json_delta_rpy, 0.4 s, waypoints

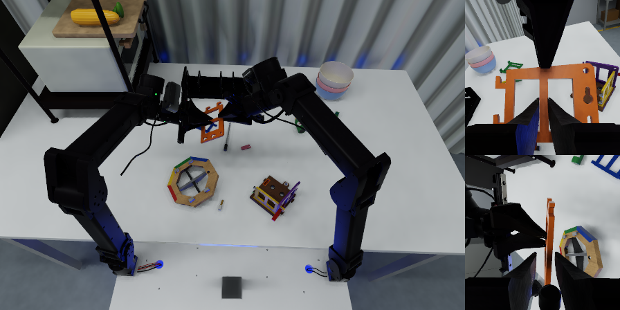R 348 36 276, 11 79 -61, 20 -62 -76, 21. L 356 82 249, 9 -93 -35, -98 -2 -21, 10. Camera -171 4 853, 56 1 -83, 2 -100 1

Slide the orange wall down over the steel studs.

{"right": {"position": {"x": 3.3, "y": 7.8, "z": -9.9}, "rotation": {"roll": -0.5, "pitch": 0.4, "yaw": -0.8}, "grip": 0.24}, "left": {"rotation": {"roll": 0.0, "pitch": -0.1, "yaw": 0.0}, "grip": 0.00}}
